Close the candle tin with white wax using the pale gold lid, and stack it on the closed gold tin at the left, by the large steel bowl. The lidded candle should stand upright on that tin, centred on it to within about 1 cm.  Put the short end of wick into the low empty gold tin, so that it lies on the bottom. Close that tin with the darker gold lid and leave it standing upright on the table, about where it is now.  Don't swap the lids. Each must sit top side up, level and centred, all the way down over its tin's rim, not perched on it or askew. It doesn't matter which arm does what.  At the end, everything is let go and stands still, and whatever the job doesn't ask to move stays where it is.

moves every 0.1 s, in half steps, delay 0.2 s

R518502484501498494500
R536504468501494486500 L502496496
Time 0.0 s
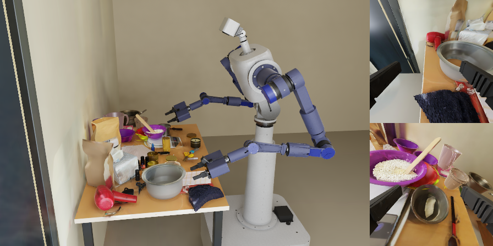C520 R468695801409540491478470593083e618674836 L508686589408538490489501599082e662665609

R551506453502490478500 L502496496
R563508442503488472500 L500498496
R567508439504486466500
R569510437504486464500
R567506437504486464500
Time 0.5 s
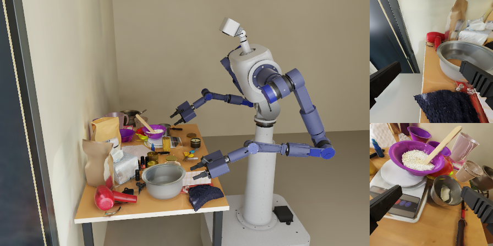C520 R482697789422561485463474589083e615675835 L508686589408538490489501599082e662665609

R567506439504484462500
R565506439504484464500
R565506439504486464500
R567504437504486464500
R567504435504486466500
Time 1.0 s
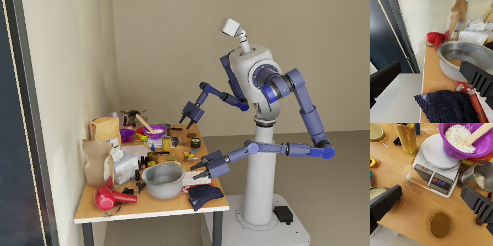C520 R499700774448583480445486583083e603680829 L508686589408538490489501599082e662665608

R558504444503488474500
R547504453502492480500
R536504468501496488500
R525502477
R513502489e501498508
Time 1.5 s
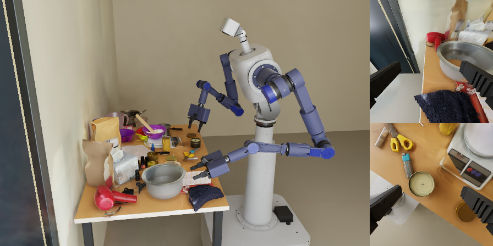C520 R515701759473594478435499576083e591685816 L508686589408538490489501599082e662665608

R504502496e493500511
hold
hold
hold
hold
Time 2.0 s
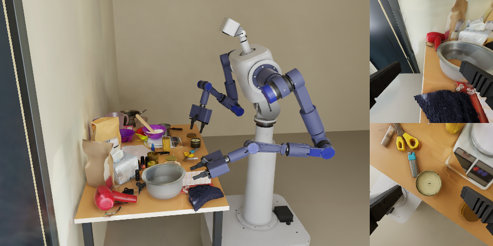C520 R517701757474594478435500576083e592684815 L508686589408538490489501599082e662665608

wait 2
R498512496
R497522492
R499530488
R498538486
R499544492e510496517
R500546496e512494521
R500542498
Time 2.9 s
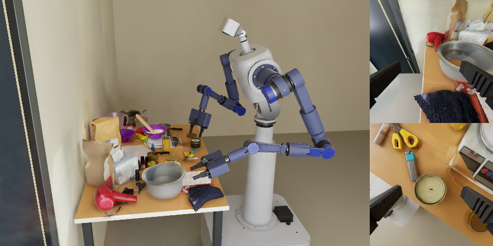C520 R516710754473594478435500576083e595684816 L508686589408538490489501599082e662665608

R500538498
R502532500
R502524500
R500518500
R500514502
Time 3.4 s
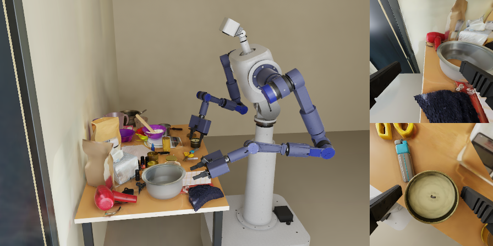C520 R516718753474594478435500576083e598683819 L508686589408538490489501599082e662665608

R502506500500498500494
R502502500500498500494
R500500500500500500489
R500500500500500500489
R500500500500500500489
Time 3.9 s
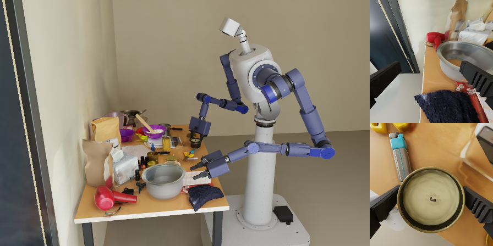C520 R516721754474594478435500576073e599682820 L508686589408538490489501599082e662665608

R500500500500500500489
R500500500500500500489
R500500500500500500489
R500500500500500500494
R500500500500500500494
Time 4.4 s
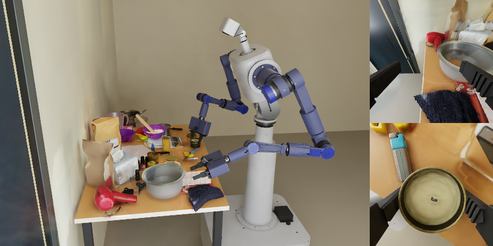C520 R516721754474594478435500576065e599682820 L508686589408538490489501599082e662665608

R500500500500500500494
R500500500500500500504
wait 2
R500484500
R500468500
R499454490
R498446480
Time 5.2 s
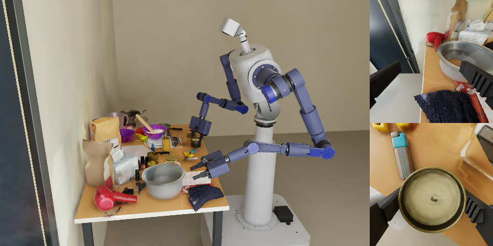C520 R517718754475594478434500576065e598683818 L508686589408538490489501599082e662665608

R498460447
R497478419
R499488397
R500496387
R498498383
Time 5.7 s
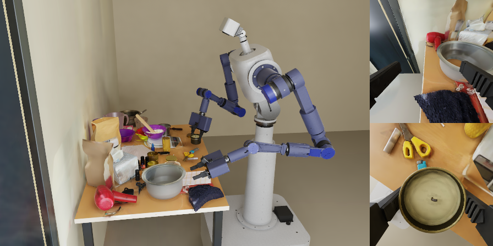C520 R516710741474594478435500576065e592684806 L508686589408538490489501599082e662665608

R499498381
R499496381
R498496383
R499500395
R498502407
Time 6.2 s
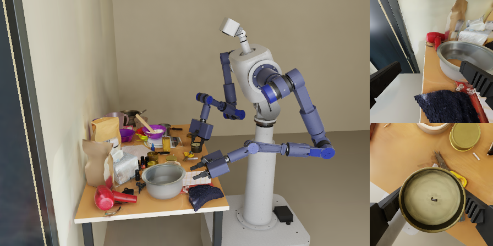C520 R516710706475594478435500576065e587682782 L508686589408538490489501599082e662665608

R499522434
R499540454
R500544478
R501538494
R500526500
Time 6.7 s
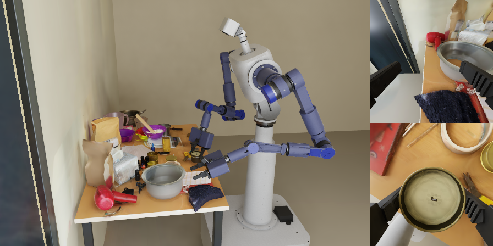C520 R516716691474594478435500576065e585678771 L508686589408538490489501599082e662665608

R500514502
R500506500500500500517
R500500498500500500517
R500500500500500500509
hold
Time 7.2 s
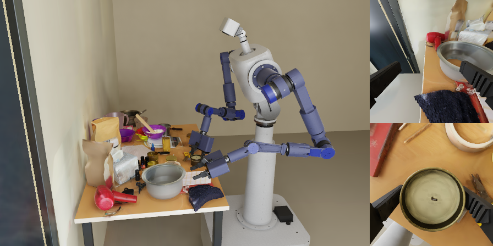C520 R516720690474594478434500575077e585679772 L508686589408538490489501599082e662665608

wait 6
R500478500 L496502522498504498500
R500458500 L489504543497508494500
R498438502 L483504565495514491500
R498422504 L480504578495518489500
R492430537500498498500 L476504592494522485500
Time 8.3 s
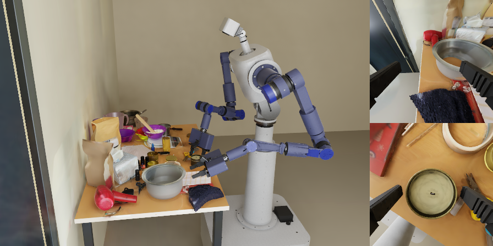C520 R516715691474594478435500576081e584679771 L507687595409541493493503600082e659666608

R486442573502494498500 L473504606490526483500
R482468597506486497500 L470504609490528483500
R480488607507480495500 L470504609490530483500
R478494612509478495500 L470504609488530481500
R478494612511476493500 L470502607488530481500
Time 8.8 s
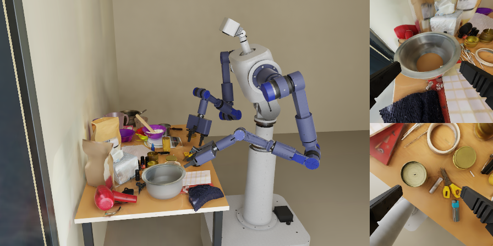C520 R513700710480595478427500568081e577680775 L500689625418557511521511597082e639676602

R478494612511474493500 L470502607490532481500
R478492610509474493500e460508556 L471502605490532479500
R480494607509476495500e462506556 L469500605488532479500
R481494603509480495500 L468498607490532481500
R483494587507484495500 L470500607490530481500
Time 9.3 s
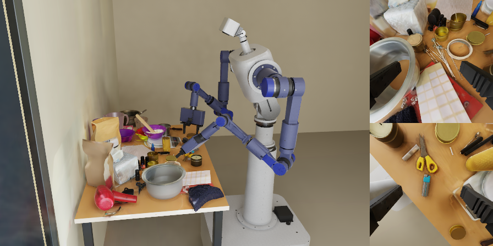C520 R508698737490598483413499549081e568683789 L494692651436573525549514586082e609684605

R484494573504486496500 L470500607488532481500
R490496555504490498500 L470500609490532481500
R492498541504494498500 L470500611490530481500
R496500520e482496534 L470504611490530483500
R500500504e487496529 L470508611490528483500
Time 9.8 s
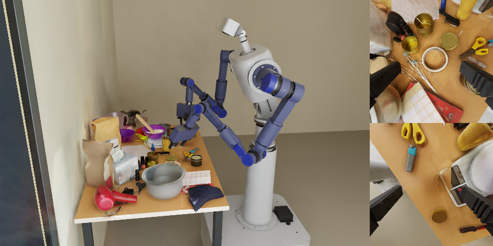C520 R504697757495599487407500536081e560683803 L486694684464587532577508563082e575678621

L476528594492524483500
L480544574493520487500
L489552545495514491500
Re492496519 L494554519497510494500
Re487496525 L497540512498504496500e485494490
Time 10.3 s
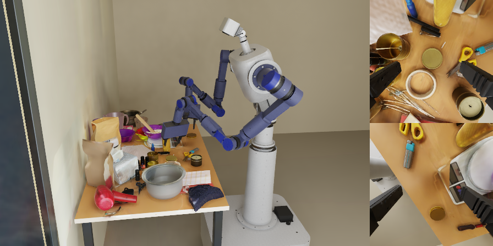C520 R504697758496599487407500536081e558683807 L480704706483594531589501545082e557668633

L497528508e490498485
L498514502
hold
hold
hold
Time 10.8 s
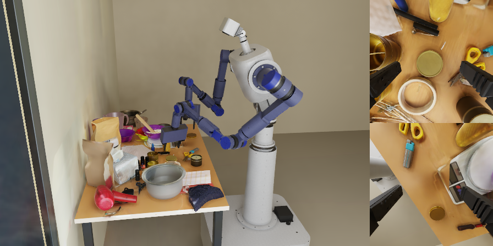C520 R504697759496599488407500536081e557682809 L480710708486594531590499543082e555667633

hold
hold
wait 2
L498512500
L496526500
L496536498
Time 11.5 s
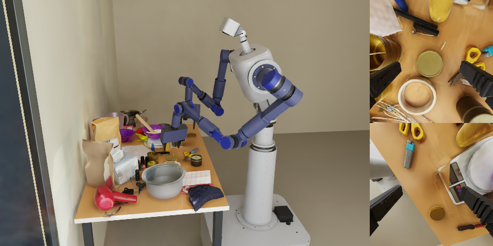C520 R504697758496599487407500536081e556682809 L480710709485594531590500543082e555667633

L496542498
L498542500
L500538500
L502532500e499504488
L502528500e497502488
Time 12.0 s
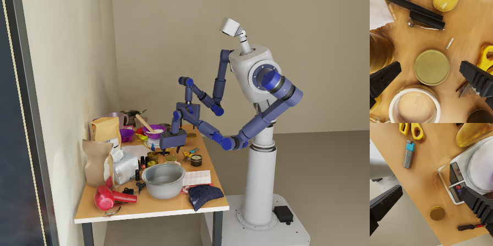C520 R504697758496599487407500536081e556682809 L479720708485594531590499543082e556668632

L498520498
L500514500
L500506500500500500494
L500500500500502500494
L500500500500502500489
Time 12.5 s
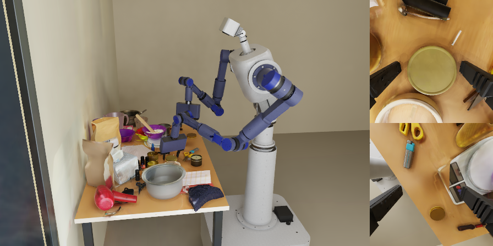C520 R504697758496599487407500536081e556682809 L479725708485594531590500543079e556669631

L500500500500500500489
L500500500500500500489
L500500500500500500489
L500500500500500500494
L500502500500500500494
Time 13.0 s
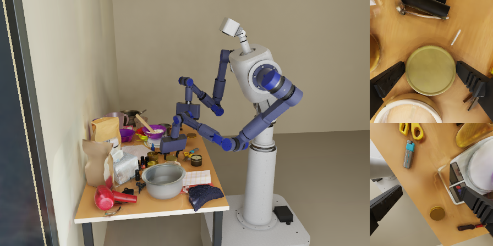C520 R504697758496599487407500536081e556682809 L479725708486594531590499543069e556669631

L500500500500500500494
L500500500500500500504
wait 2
L500480500
L500460500
L502440498
L504428496
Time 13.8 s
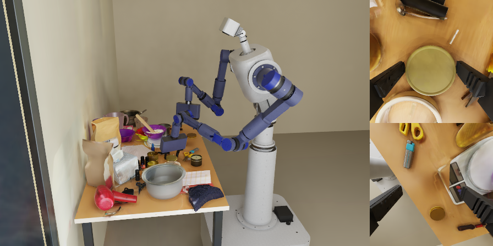C520 R504697758496599487407500536081e556682809 L479722708486594531591500542069e557669630

L530430481504498502500
L556436464508498505500
L578470450508498505500
L589492443510496505500
L593502442510496503500
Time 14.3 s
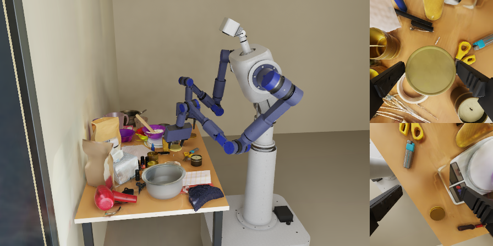C520 R504697758496599487407500536081e556682809 L488705703483592535590501543069e562672626

L591506441510496503500
L584506447510496503500
L578506452508498503500
L563508460506498503500
L552510467
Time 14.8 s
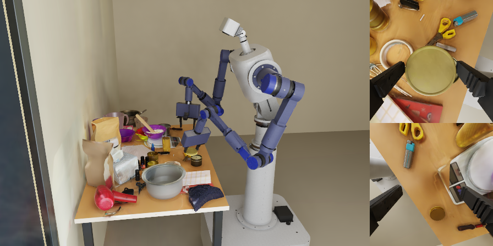C520 R504697758496599487407500536081e556682809 L512705687477587543588500547069e588683611

L537512476
L524512484
L511506493
hold
hold
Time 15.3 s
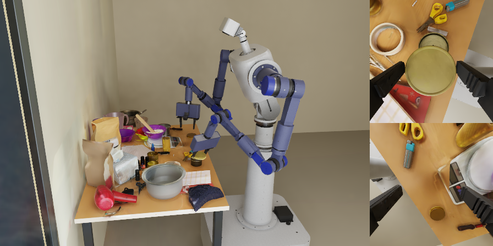C520 R504697758496599487407500536081e556682809 L520707681477587544588500548069e600684604

hold
L499508512
L495514524
L489514531
L482514534
L483512528
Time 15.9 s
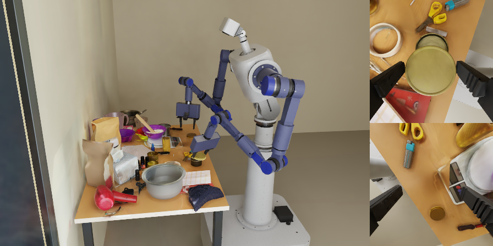C520 R504697758496599487407500536081e556682809 L520710685477587543588500547069e599684606

L487510525
L490508519
L492506515
L495506512
L495504510
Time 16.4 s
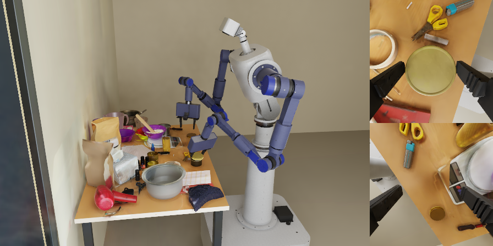C520 R504697758496599487407500536081e556682809 L517713691477587543588500547069e596684610

L495504508
L495504506496500498500
L498506502488500495500
L498506502485500492500
L500506502487500493500
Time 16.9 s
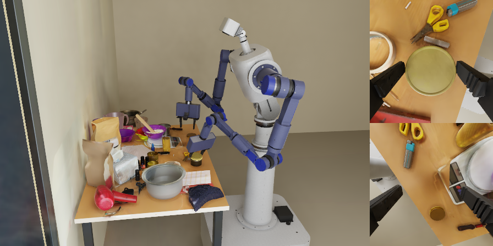C520 R504697758496599487407500536081e556682809 L516714693478588541588500547069e594684612

L500506500487500493500
L500504500490500495500
L500504500494500497500
L500502500498500498514
L500500500500500500513
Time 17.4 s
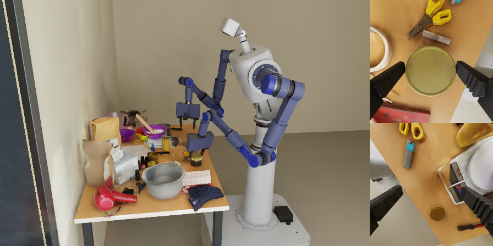C520 R504697758496599487407500536082e556682809 L516715693483593531588500547069e588683617

L500500500500498500506
hold
hold
hold
hold
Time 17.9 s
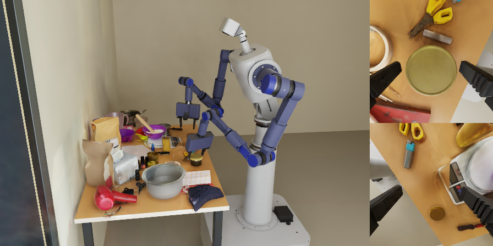C520 R504697758496599487407500536082e556682809 L515715693484594531588500548081e585682620

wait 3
L500510500487500495500
L502520498475500487500
L500520500471502485500
L500522500468502482500
L498522502473500485500
L498524502481500490500
L500522502490500495500
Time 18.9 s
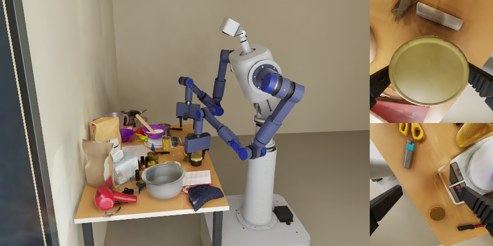C520 R504697758496599487407500536082e556682809 L516722692498600505588499548081e576678628

L498520500
L500514500
L500510500
L500506500500500500494
L500502500500500500494
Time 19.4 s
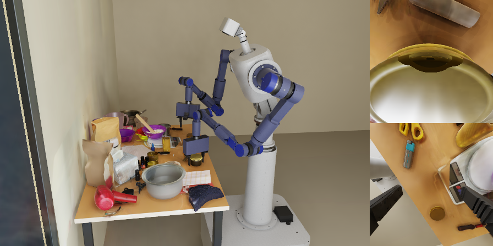C520 R504697758496599487407500536082e556682809 L516726692500600500588500548081e573676631

L500500500500500500489
L500500500500500500489
L500500500500500500489
L500500500500500500489
L500500500500500500489
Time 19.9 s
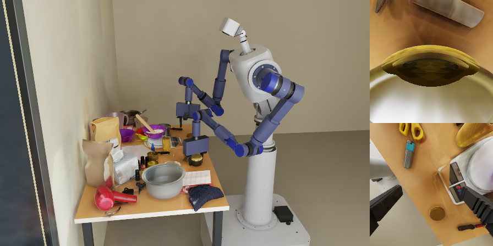C520 R504697758496599487407500536082e556682809 L516727692500600500588500548065e573676631

L500500500500500500494
L500500500500500500494
L500500500500500500494
L500500500500500500504
hold
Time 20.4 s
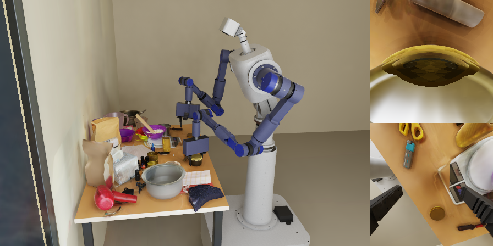C520 R504697758496599487407500536082e556682809 L516727692500600500588500548064e573676631

hold
L500482500
L500464500
L498446498
L496432498
L472430483500496500500
L445430468500492500500
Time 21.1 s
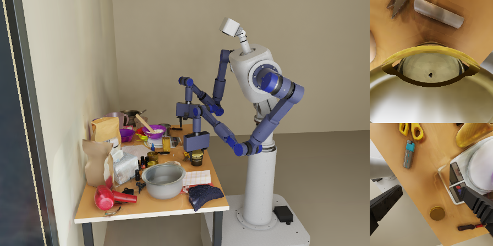C520 R504697758496599487407500536082e556682809 L517719692501600499588500547064e571675632

L421456451500490502500
L404482441500488502500
L398494435500484500500
L398496435500484500500
L398496437500484502500
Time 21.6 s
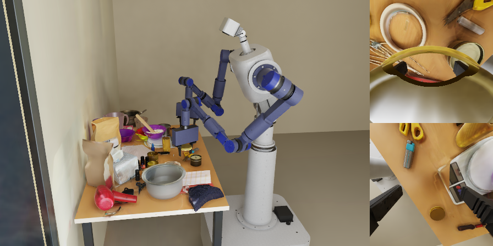C520 R504697758496599487407500536082e556682809 L495707679501600500582500557064e557669629

L396496437500484502500
L400498435500486500500
L400498435500488500500
L410496442500494502500
L421498447
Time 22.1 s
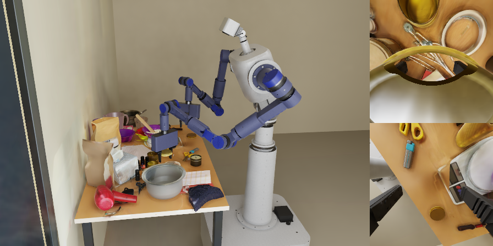C520 R504697758496599487407500536082e556682809 L471707663501600500575500567064e543661622

L439502453
L452502461
L471506473
L486510478
L495506489
